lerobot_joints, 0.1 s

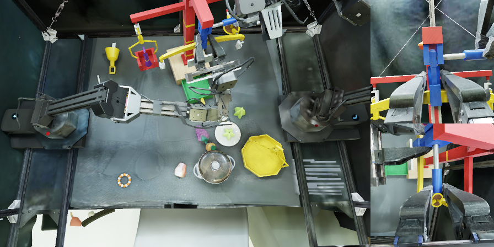R joints -24 -22 5 -2 68 -46, 155 -139 379, 29 55 -78, 84 25 49, 14. L joints -4 59 -52 121 110 -85, 135 -61 340, 82 23 53, 26 -96 0, 18. Camera -257 -3 828, 29 0 -96, -2 -100 0
{"right_j1.pos": -24.3, "right_j2.pos": -22.0, "right_j3.pos": 4.9, "right_j4.pos": -2.3, "right_j5.pos": 68.0, "right_j6.pos": -46.4, "right_grip.pos": 22, "left_j1.pos": -4.2, "left_j2.pos": 59.1, "left_j3.pos": -51.9, "left_j4.pos": 121.4, "left_j5.pos": 110.5, "left_j6.pos": -85.3, "left_grip.pos": 28}

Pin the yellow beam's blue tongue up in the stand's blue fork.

{"right_j1.pos": -23.3, "right_j2.pos": -21.1, "right_j3.pos": 4.2, "right_j4.pos": -3.0, "right_j5.pos": 67.6, "right_j6.pos": -45.6, "right_grip.pos": 0, "left_j1.pos": -4.2, "left_j2.pos": 59.1, "left_j3.pos": -51.9, "left_j4.pos": 121.4, "left_j5.pos": 110.5, "left_j6.pos": -85.3, "left_grip.pos": 0}
